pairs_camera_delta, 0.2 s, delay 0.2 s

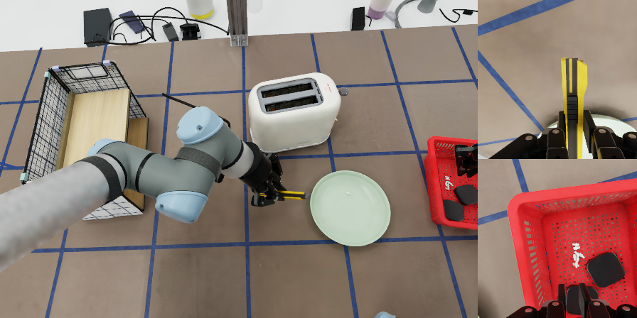R 524 28 715, 6 43 90, 97 20 -15, 17. L 98 82 746, 53 49 69, 30 -87 39, 20. Camera 799, -6 -43 -90

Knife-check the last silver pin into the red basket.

R: position x=-10 y=-9 z=-22 rotation rx=-0.1 ry=-1.1 rz=-2.3 grip=+1 | L: position x=+0 y=+0 z=+0 grip=-20
